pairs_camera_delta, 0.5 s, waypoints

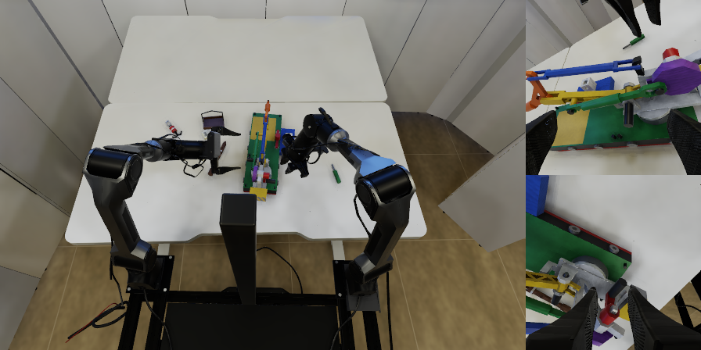R 77 -28 967, -30 46 84, 36 87 -35, 26. L -86 -77 981, 88 -1 48, 1 100 0, 99. Camera 968, 2 -50 -87

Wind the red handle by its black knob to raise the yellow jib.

R: position x=+4 y=+19 z=+2 rotation rx=-18.5 ry=-5.8 rz=+30.4 grip=+1 | L: position x=+0 y=+0 z=+0 rotation rx=-0.1 ry=+0.0 rz=-0.1 grip=+1
